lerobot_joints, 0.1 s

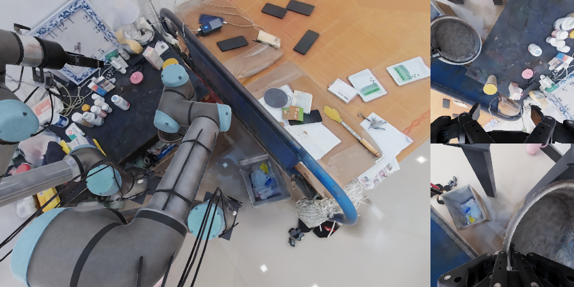R joints 97 -94 125 -116 -90 -3, 359 -35 119, -9 -1 -100, -18 98 1, 7. L joints 72 -125 112 -104 -81 -15, 380 281 418, 48 1 -88, 1 100 2, 88. Camera 137 -345 909, 18 25 -95, 32 -93 -19
{"right_j1.pos": 97.5, "right_j2.pos": -93.8, "right_j3.pos": 124.9, "right_j4.pos": -115.7, "right_j5.pos": -89.5, "right_j6.pos": -2.5, "right_grip.pos": 8, "left_j1.pos": 71.9, "left_j2.pos": -125.5, "left_j3.pos": 112.4, "left_j4.pos": -103.9, "left_j5.pos": -81.0, "left_j6.pos": -15.0, "left_grip.pos": 100}

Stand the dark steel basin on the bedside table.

{"right_j1.pos": 105.3, "right_j2.pos": -87.2, "right_j3.pos": 120.7, "right_j4.pos": -125.9, "right_j5.pos": -80.5, "right_j6.pos": 0.0, "right_grip.pos": 0, "left_j1.pos": 71.9, "left_j2.pos": -125.5, "left_j3.pos": 112.4, "left_j4.pos": -103.9, "left_j5.pos": -81.0, "left_j6.pos": -15.0, "left_grip.pos": 100}
